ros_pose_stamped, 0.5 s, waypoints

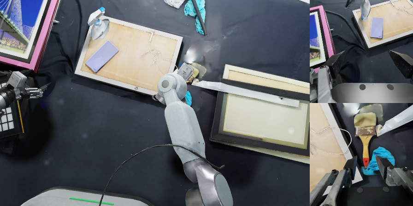R 532 -270 91, 23 -13 -97, -49 -87 0, 42. L 469 266 225, 63 -33 -70, -47 -88 0, 89. Camera 290 -197 1246, 13 2 -99, 13 -99 0
right_pose: {position: {x: 0.5317, y: -0.2701, z: 0.0908}, orientation: {x: 0.959, y: -0.252, z: 0.127, w: 0.032}}
right_gripper: {position: 0.0421}
left_pose: {position: {x: 0.4694, y: 0.2657, z: 0.2253}, orientation: {x: 0.895, y: -0.225, z: 0.374, w: 0.093}}
left_gripper: {position: 0.0885}

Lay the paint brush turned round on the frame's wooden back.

right_pose: {position: {x: 0.5515, y: -0.2855, z: 0.0178}, orientation: {x: 0.956, y: -0.261, z: 0.125, w: 0.037}}
right_gripper: {position: 0.0414}
left_pose: {position: {x: 0.4685, y: 0.2668, z: 0.2258}, orientation: {x: 0.895, y: -0.223, z: 0.375, w: 0.092}}
left_gripper: {position: 0.0895}
